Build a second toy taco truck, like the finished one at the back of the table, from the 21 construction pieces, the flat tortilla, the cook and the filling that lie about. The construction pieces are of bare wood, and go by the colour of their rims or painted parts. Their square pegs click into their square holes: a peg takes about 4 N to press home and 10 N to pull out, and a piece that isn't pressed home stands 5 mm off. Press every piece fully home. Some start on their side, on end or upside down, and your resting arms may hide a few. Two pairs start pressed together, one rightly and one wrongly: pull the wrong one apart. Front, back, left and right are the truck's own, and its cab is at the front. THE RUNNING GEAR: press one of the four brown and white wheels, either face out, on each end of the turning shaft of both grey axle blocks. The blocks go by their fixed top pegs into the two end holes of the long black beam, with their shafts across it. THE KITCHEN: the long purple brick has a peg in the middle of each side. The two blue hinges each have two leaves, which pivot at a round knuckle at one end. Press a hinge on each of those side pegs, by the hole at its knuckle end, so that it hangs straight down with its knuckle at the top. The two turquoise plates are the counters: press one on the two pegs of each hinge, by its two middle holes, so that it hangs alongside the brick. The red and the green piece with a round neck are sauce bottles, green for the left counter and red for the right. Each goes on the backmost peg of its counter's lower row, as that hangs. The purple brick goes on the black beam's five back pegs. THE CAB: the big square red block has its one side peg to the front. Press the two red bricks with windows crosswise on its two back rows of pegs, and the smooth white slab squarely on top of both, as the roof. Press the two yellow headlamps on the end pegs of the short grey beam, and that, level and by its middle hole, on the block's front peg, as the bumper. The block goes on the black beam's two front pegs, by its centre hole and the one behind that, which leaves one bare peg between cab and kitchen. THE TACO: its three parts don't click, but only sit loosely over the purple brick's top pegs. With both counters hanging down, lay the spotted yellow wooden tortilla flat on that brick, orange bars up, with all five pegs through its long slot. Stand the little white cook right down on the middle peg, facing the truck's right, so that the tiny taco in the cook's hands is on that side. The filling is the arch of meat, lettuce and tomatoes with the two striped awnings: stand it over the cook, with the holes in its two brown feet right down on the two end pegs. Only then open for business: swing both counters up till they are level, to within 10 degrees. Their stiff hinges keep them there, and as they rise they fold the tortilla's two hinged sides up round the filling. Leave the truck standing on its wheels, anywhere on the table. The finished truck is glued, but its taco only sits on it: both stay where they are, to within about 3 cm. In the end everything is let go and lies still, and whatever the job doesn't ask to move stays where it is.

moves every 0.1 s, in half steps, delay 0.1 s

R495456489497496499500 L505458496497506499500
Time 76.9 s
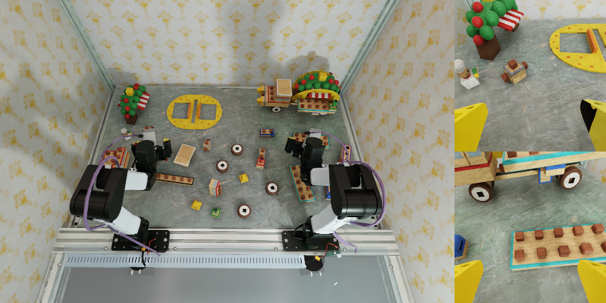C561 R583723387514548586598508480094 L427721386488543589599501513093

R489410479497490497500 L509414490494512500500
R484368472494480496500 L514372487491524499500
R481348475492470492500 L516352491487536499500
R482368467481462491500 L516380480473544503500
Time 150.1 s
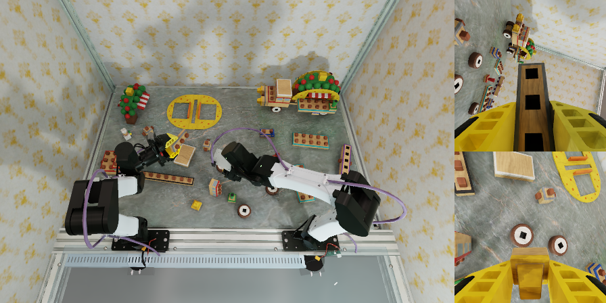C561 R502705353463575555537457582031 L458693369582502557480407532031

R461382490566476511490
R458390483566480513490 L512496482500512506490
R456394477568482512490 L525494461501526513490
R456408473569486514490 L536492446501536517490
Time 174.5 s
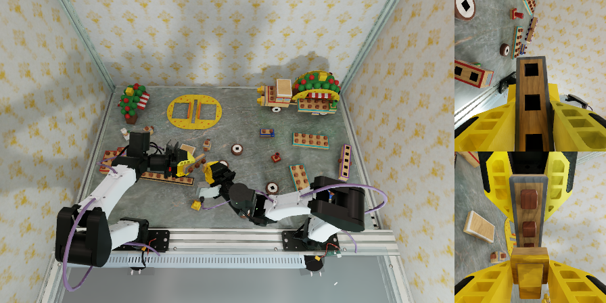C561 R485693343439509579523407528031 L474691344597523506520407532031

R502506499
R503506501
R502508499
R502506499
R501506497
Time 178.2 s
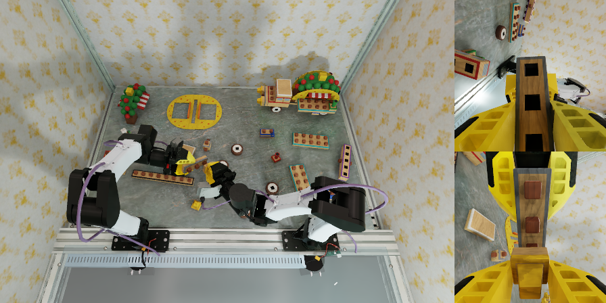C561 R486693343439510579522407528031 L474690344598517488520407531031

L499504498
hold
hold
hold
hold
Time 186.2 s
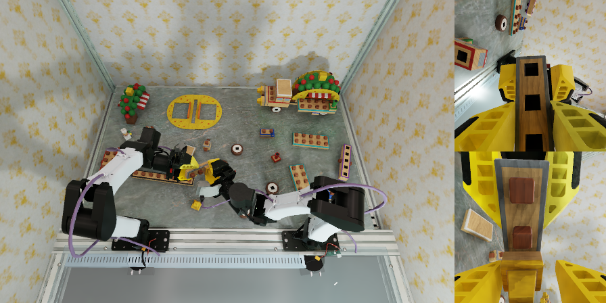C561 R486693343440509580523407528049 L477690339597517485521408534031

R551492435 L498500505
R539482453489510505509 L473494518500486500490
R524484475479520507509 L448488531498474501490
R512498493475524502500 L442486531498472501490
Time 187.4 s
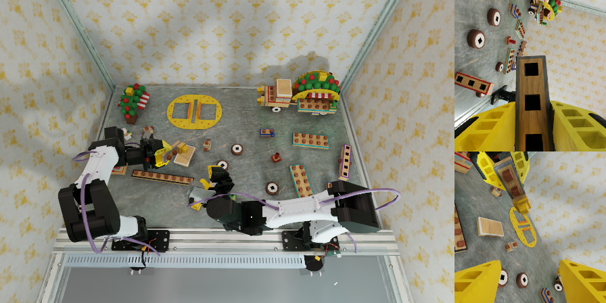C561 R484684333458521588546421541058 L453687355595517524507407536031

R505532487472528496500 L442468533497472499490
R506536484471532497500 L464472524500482500490
R510538483466536497500 L487478514503494501490
R507540482463540500500 L496480506
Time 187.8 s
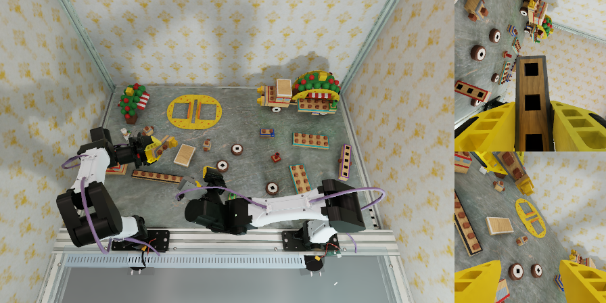C561 R479685332468532589557431546058 L446685358592517536501408539031

R516544480462540499500 L498482505
R524552479462540497500 L498482505
R527556478459540496500 L499484503
R529556477457540496500 L499488503
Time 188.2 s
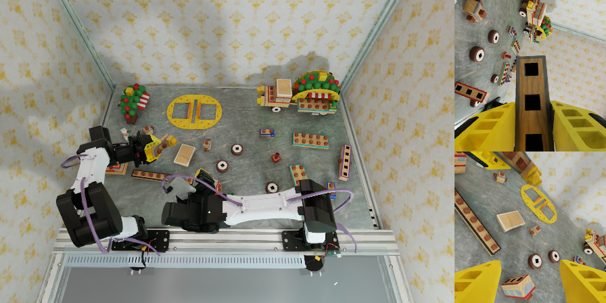C561 R473687330480546587571446545058 L445684359591517537502408538031

R534554477457540496500 L500492500
R537554480457542496500 L501496497
R538554482456542495500 L501496497
R541554485456544495500
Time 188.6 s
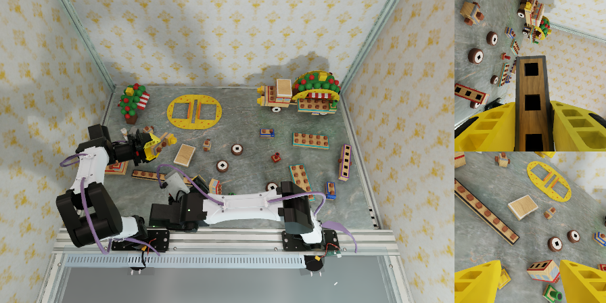C561 R469693327488561578582462542058 L445683360591517537502407537031

R545554489456544493500
R548554491457544492500
R547554489457542492500
R547554487456542493500
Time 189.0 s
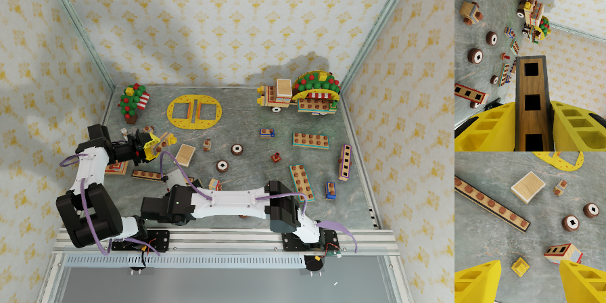C561 R468699326495575566592477532058 L445682359591517537502407536031

R546552485456542493500
R545552483454542493500
R544552481454542493500
R546552481453542492500
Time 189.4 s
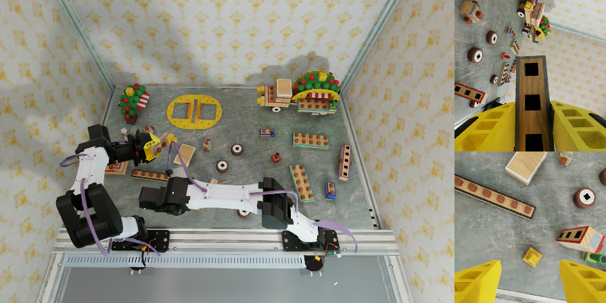C561 R467705326499587550598490519058 L445682359591517537502407537031

R544552481453542492500
R545550479454542493500
R544550477452542494500
R544550475452542494500
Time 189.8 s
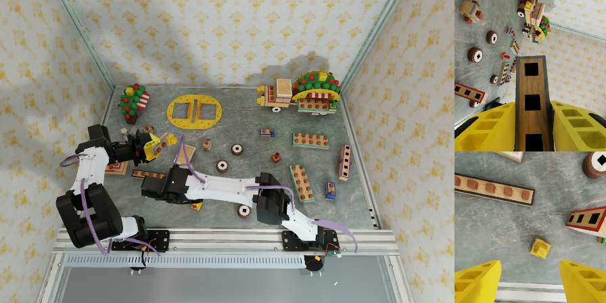C561 R467711327500595532600500502058 L445682359591517537502407537031

R542556476450542495500
R539560475451540497500
R535554474454538498500
R530540474462530497500
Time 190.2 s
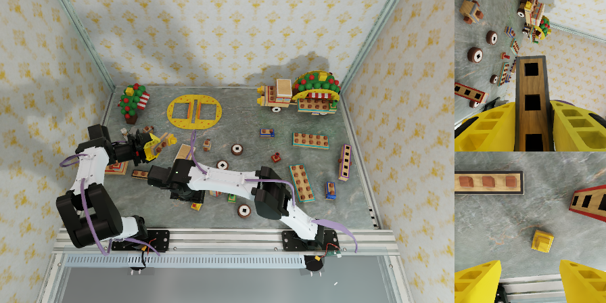C561 R469718326499599513598504483058 L445682359591517537502407537031

R527528476472520495500
R528524475481512491500
R534524477484508487500
R537524480487508486500
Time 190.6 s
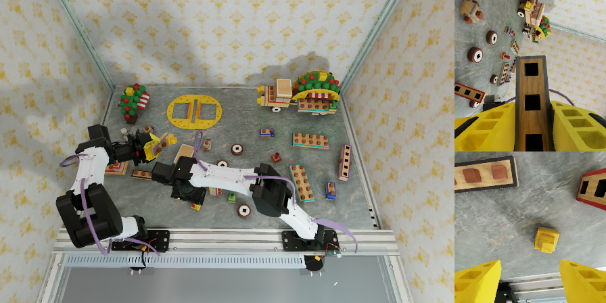C561 R468722326495600504597506475058 L445682359591517537502407537031

R536524483487506486500
R539522484489506485500
R539518484489506485500
R539514484489506485500
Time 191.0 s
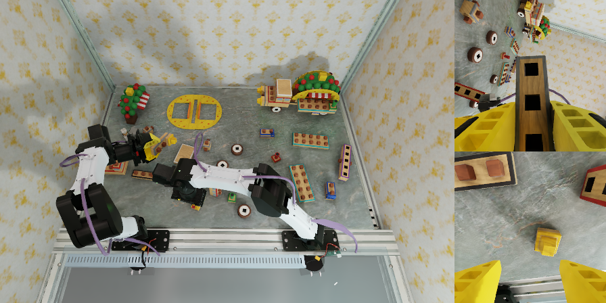C561 R468724325494600504596506474058 L445682359591517537502407537031

R539510484489504485500
R539508484489504485500
R541508483489504483500
R542508482489504483500
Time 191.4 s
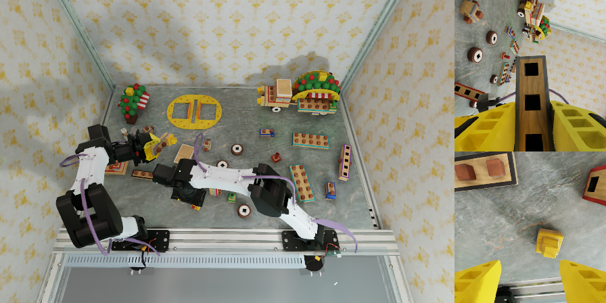C561 R468724325494600504596507474058 L445682359591517537502407537031

R541506485490504482500
R538504488491504484500
R531500491495502487500
R526498494496502491500
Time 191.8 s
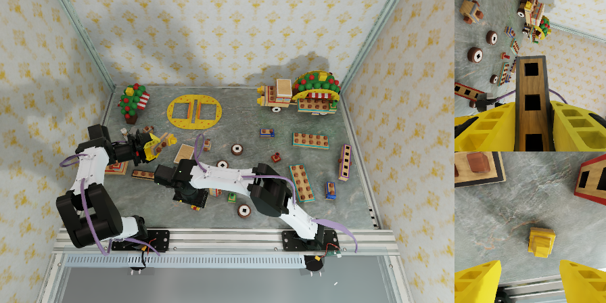C561 R470726324497600501596503472058 L445682359591517537502407537031

R517498495497500493500
R509496496
R502494499
R496494502
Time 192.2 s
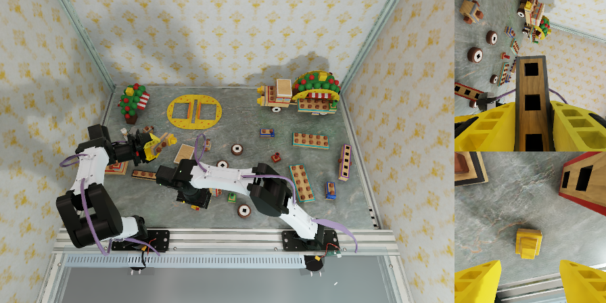C561 R473726323502600499596497472058 L445682359591517537502407537031

R494494502
R494494502
R494494502
R494494502
R494494502
R494494502
R494494502
R494494502
R494496502
R496498502
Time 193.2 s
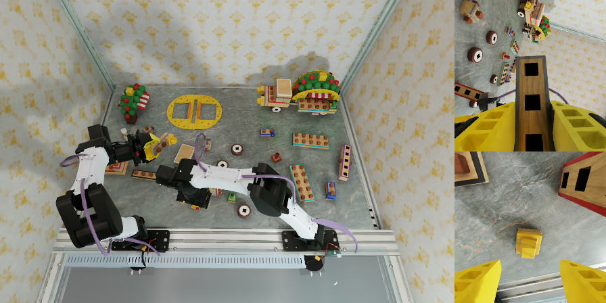C561 R473726323502600499596498472058 L445682359591517537502407537031

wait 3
R497512499501506502500
R497524499501512502500
R497538499501518502500
R497546497501522502500
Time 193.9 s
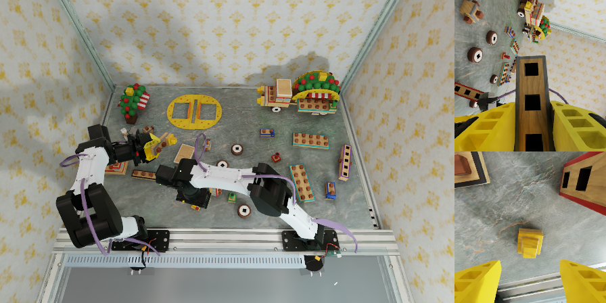C561 R473726324502600499595498470058 L445682359591517537502407537031

R495538498501518502500
R493536499501512502500
R493538499501508502500
R497544497
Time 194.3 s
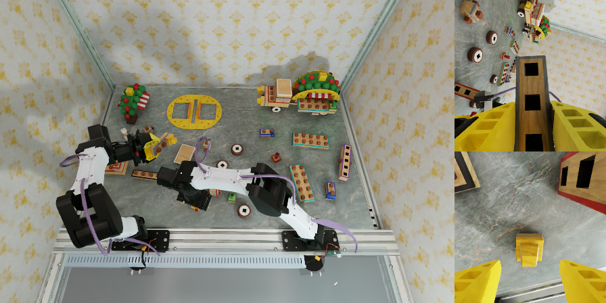C561 R473729324501600499593499463058 L445682359591517537502407537031

R499546498
R497544497
R498546496
R498550496
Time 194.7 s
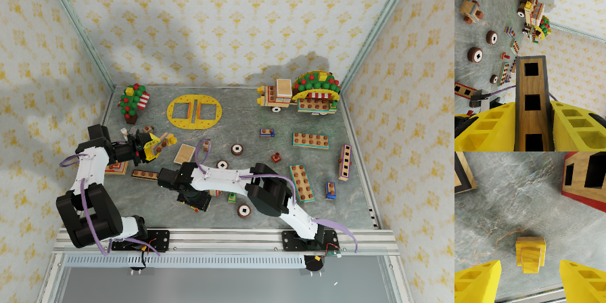C561 R473731324500600500593500462058 L445682359591517537502407537031

R503548497
R501542497
R503540497
R503538497
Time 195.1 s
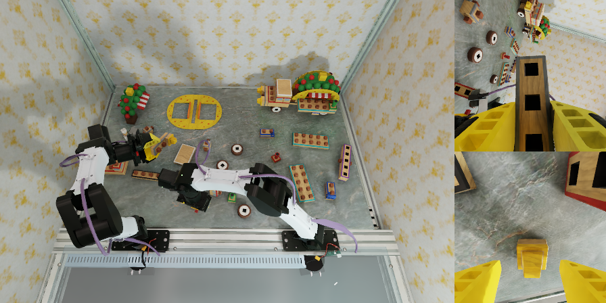C561 R472732324499600500593500462058 L445682359591517537502407537031

R503538497
R503538497
R503536497
R503528497
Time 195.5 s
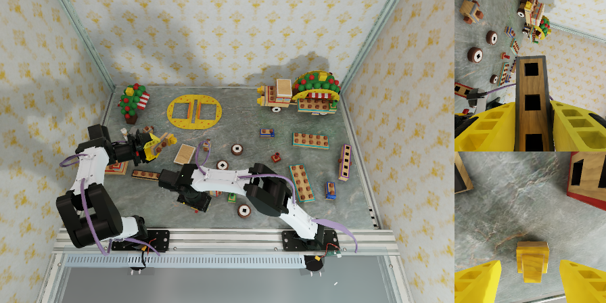C561 R472734324500600500592500462058 L445682359591517537502407537031

R503516497
R501504497
hold
hold
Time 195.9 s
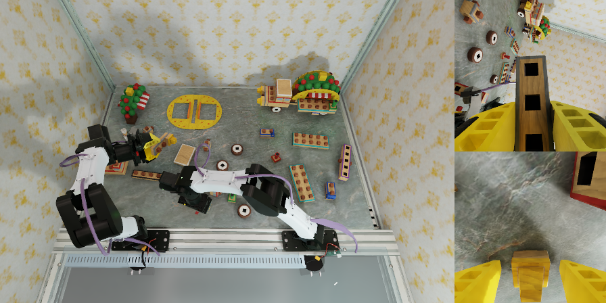C561 R473737324501600499592499461058 L445682359591517537502407537031

hold
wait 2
R501498497500498500460
R501498497500498500460
R502498499500498500462
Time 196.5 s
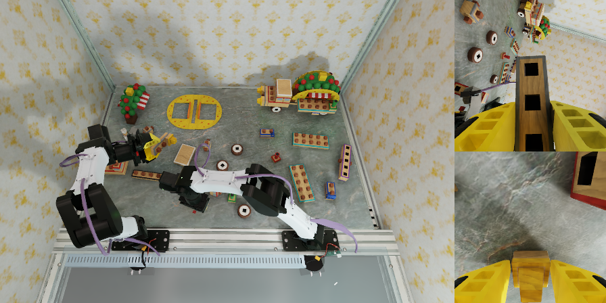C561 R473737324501600499592499461035 L445682359591517537502407537031

R500498500500500500471
R500498500500500500471
R500498500500498500471
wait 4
R500482500
R500468500
R500452500
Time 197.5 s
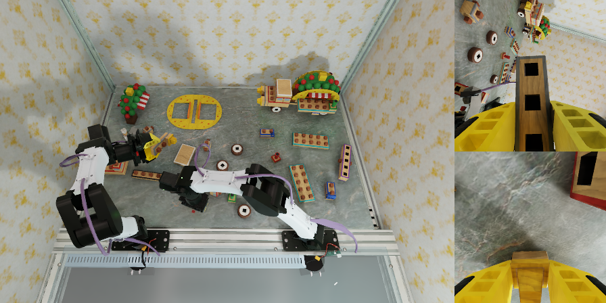C561 R473737324501600499592499461031 L445682359591517537502407537031

R500438500
R498422501508502514490
R501410502517506525490
R503394501525508537490
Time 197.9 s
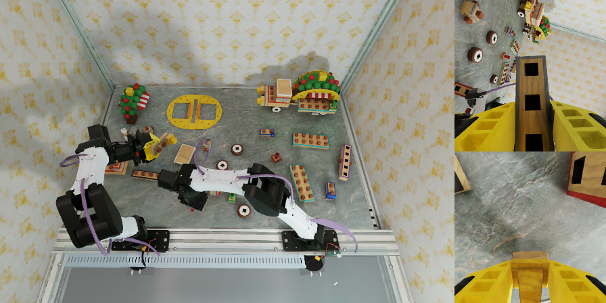C561 R473733323501600499592499461031 L445682359591517537502407537031

R489384509532510550490
R475392513533510551490 L529508496507506497490
R472406516532512550490 L558516493516514496490
R472422521529512542490 L574522490519518494490
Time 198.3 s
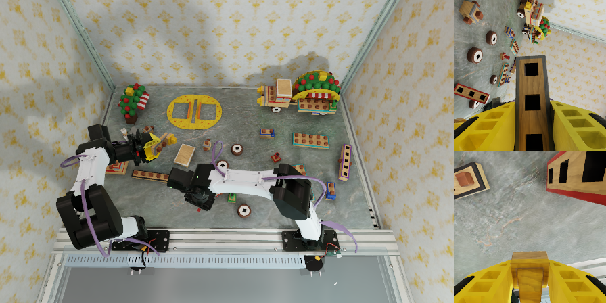C561 R477720322485598509590517459031 L447683359592516536502407537031

R475424519529512542490 L578518500523520492490
R476418521529510544490 L576514509527518491490
R478414520528510545490 L572508511529518492490
R478406520528510547490 L577506509534518492490
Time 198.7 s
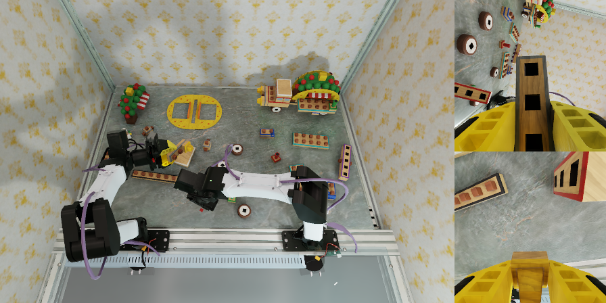C561 R478714323473594518585533459031 L460688355596511525503405531031

R478406520529512548490 L582510509535518491490
R482410519528512545490 L576512509534514492490
R483408520528512547490 L575508507535512491490
R484404524529512548490 L576506505539510490490
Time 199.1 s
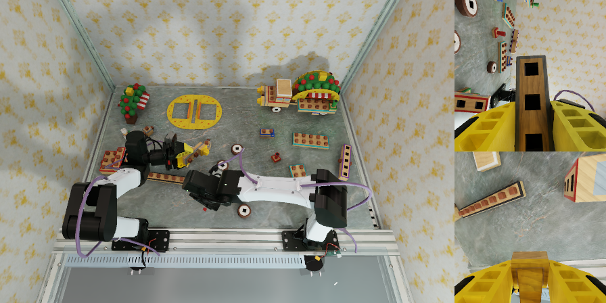C561 R478706323460587528578548460031 L473692355599505512503402520031

R488406523528512547490 L572508502535510491490
R493396525531512552490 L546506502527502493490
R496388528533514558490 L518496507521496493490
R507386532535514561490 L505492511517492495490
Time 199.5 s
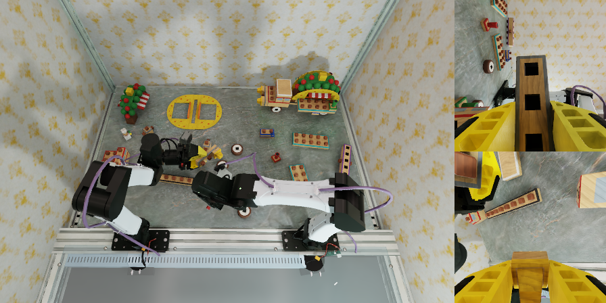C561 R481700325449578537569563463031 L484694354600502502501400509031

R511380537538514564490 L500498511509492496490
R520390542539514566490 L499502509506492498490
R527398549539514566490 L499506509504492498490
R530418557541514565490 L500506506504492498490
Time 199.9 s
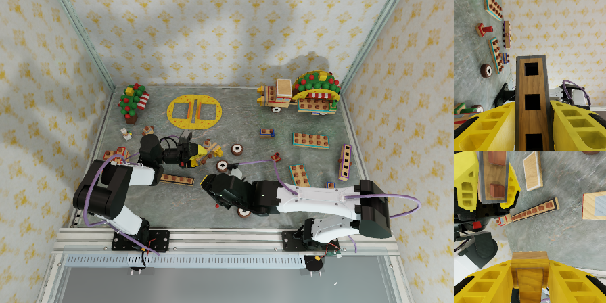C561 R487693327436561548553579470031 L484693354600500504500400504031

R530430566541516567490 L499506503
R518446564542516569490 L499506498
R506452560543514571490 L501504497
R489440550540512570490
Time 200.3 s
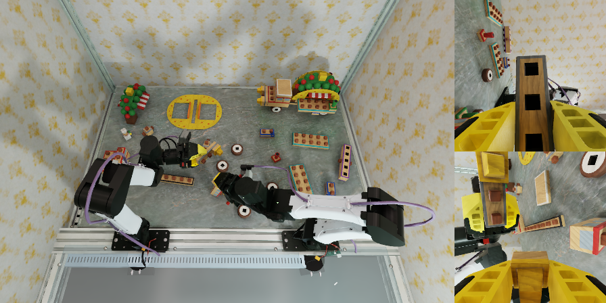C561 R494699333430542558536590477031 L484693355600499507499400502031

R479430543539510566490
R476418536535508563490
R482416534535510561490
R482414534529508553490
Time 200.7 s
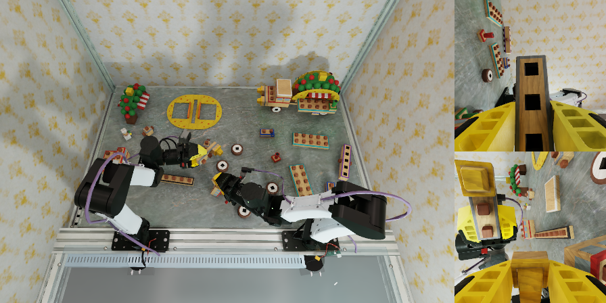C561 R492704337426525563521597486031 L484693355600499507499400502031

R484414533525508544490
R485410532520508537490
R489416524518506532490
R484422524515504526490
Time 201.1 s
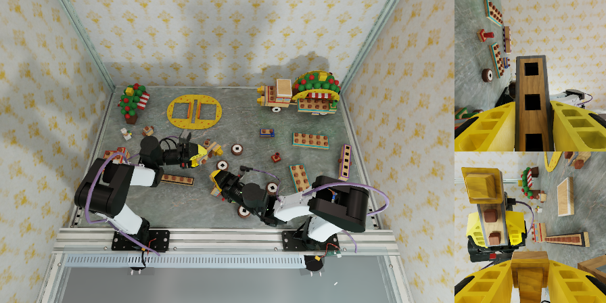C561 R491703340425515565512599491030 L484693355600499507499400502031

R482426525515504524490
R479430526515504524490
R478434525514504522490
R481436521514502522490
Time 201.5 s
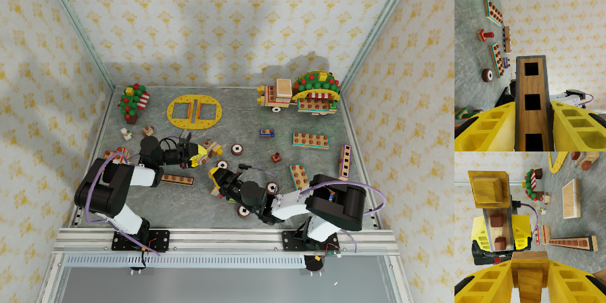C561 R489702342426513566510599491030 L484693355600499507499400502031

R486434519514502522490
R489434515514502522490
R490434513513502521490
R489434511513502521490
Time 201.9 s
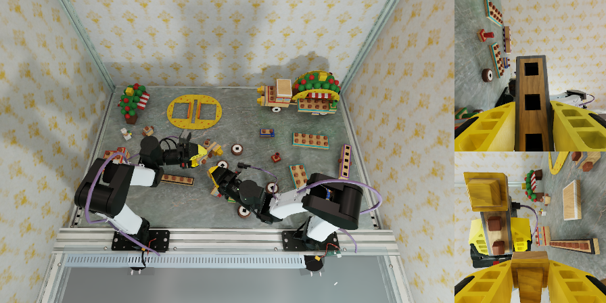C561 R488702343426513567510599492030 L484693355600499507499400502031

R489434511513502521490
R491440510513502521490
R497454508509502516490
R500470504507500510490
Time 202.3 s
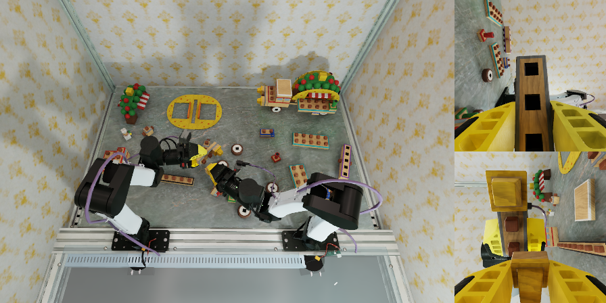C561 R487697344426506567504600495030 L484693355600499507499400502031

R501484502503500507490
R500490500
R499496498
hold
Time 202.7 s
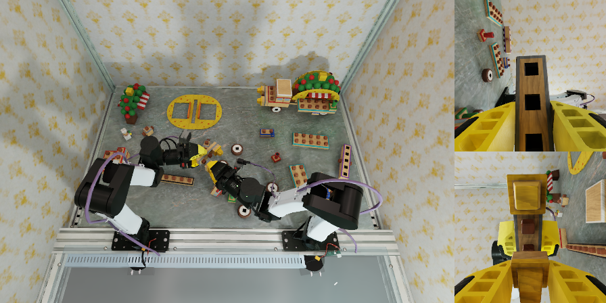C561 R487694345426502568500600498030 L484693355600499507499400502031

R499504498
R499504498
R499504498
R499504498
R499504498
R499504498
R499504498
R500504500
R500504500 L504500498499504498490
R500504500 L508498499498508494490
R500504500 L511496495500508494490
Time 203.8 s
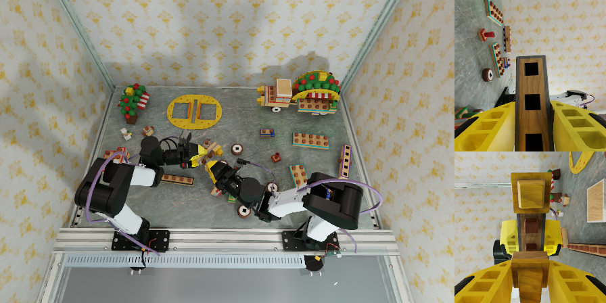C561 R487693345426501567500600498030 L484694355600499507499400505031

R502504499 L512486493506506493490
R502504499 L508474492513504495490
R500504500 L504476494513502495490
R500504500 L501480497512500497490
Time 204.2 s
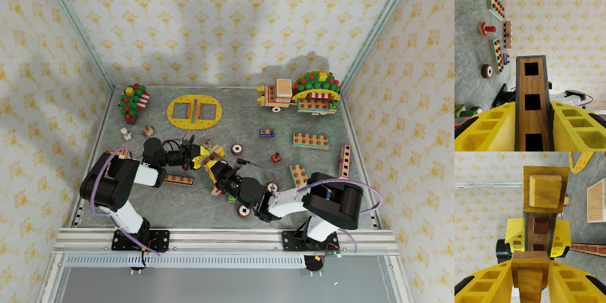C561 R487693345426501567500600498031 L486696354600499504498400509031

R502504499 L499480498512500497490
R502504499 L499480498512500497490
R502504499 L499480498512500497490
R500504500 L499480498512500497490
R500504500 L499482498510500498490
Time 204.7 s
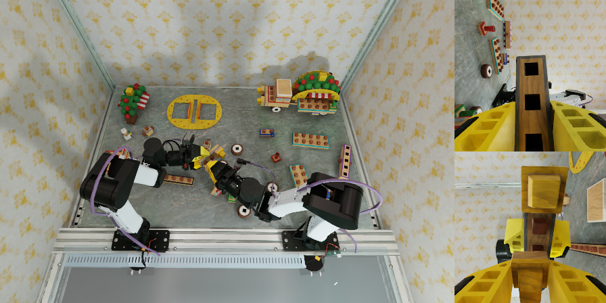C561 R487693345426501567499600498031 L486696354600498504498400508031

L500484500509500496490
L500490500506500498490
hold
hold
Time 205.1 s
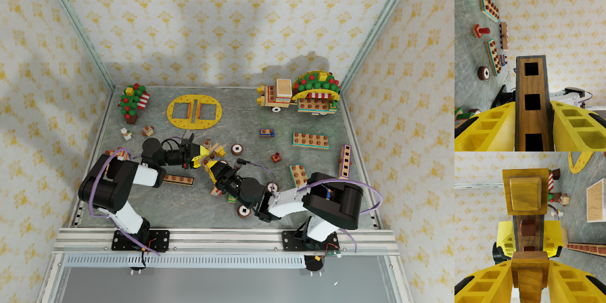C561 R487694345426501567500600498031 L486693354600497504497400503031

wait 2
L500504500
L500506500
L500506500
L500506500
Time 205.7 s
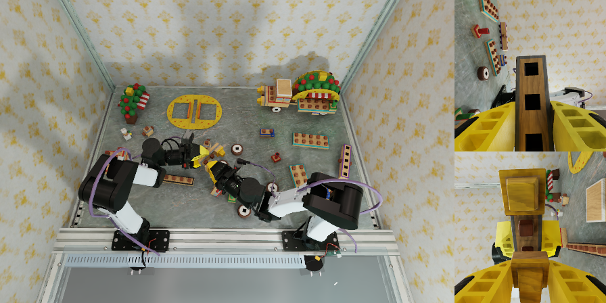C561 R487694345426502567500600497031 L486693354600496504496400502031

L500506500
L500508500
L500508500
L500508500
L500506500
L500506500
L500504500
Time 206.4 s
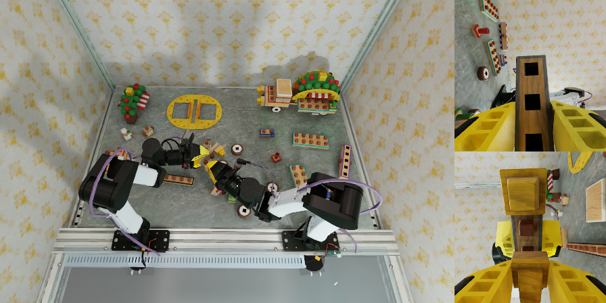C561 R487694345426502567500600497031 L486693354600496504496400503031

L500504500
hold
hold
hold
hold
L500502500503500501490
L500502500504500500490
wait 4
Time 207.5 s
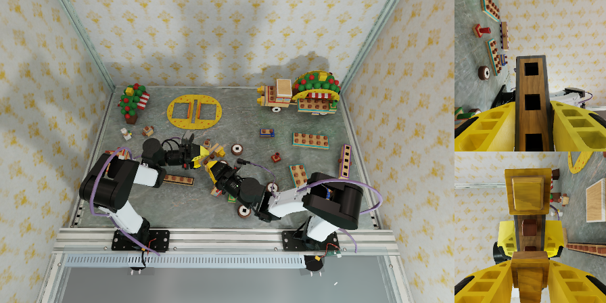C561 R487694345426502567500600497031 L486694354600497504497400504031

hold
hold
hold
hold
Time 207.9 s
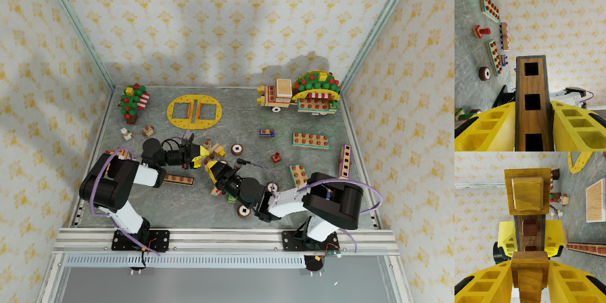C561 R487694345426502567500600497031 L486694354600497504497400502031

L508498492500504500490
L516498482500508500490
L516498482500508500490
L509498490
R500500500 L511500485500508500490
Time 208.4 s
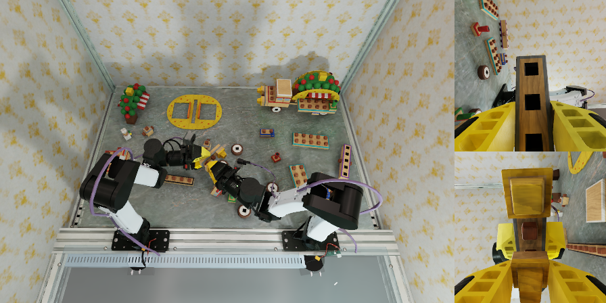C561 R487694345426502568500600497031 L487694353600497503497400502031

R501498502 L512500477500512500490
R499498503 L514500472500514500490
R499496503 L516500467501516502490
R498494505 L518500460501520502490
R498492505501502502490 L518500455501524502490
R498492505 L518500455498524501490
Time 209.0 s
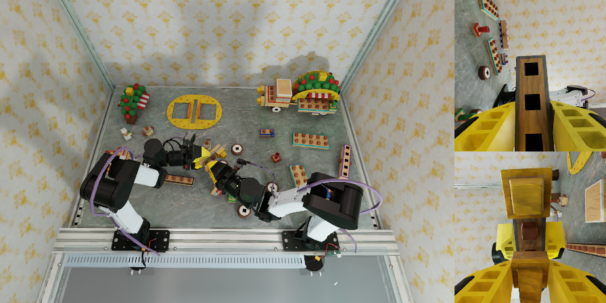C561 R487694345426502568500600497031 L487694353600497502497400500031

R498492505 L518500455496522502490
R496490506 L512500462498520501490
R496488506 L512500462498520501490
R498490505 L512500462498520501490
R497490503 L511498469498516501490
R497492503 L508498477498512501490
R498492501 L506498482498510501490
R498494501501500502490 L505498487498506501490
R498494501 L504498490498506501490
R497494499 L505498487498506501490
R498494501 L505498487498506501490
R498494501 L505498487498506501490
R498494501 L505498487498506501490
R498494501 L505498487498506501490
R498494501 L504498490498506501490
R498494501 L504498490498506501490
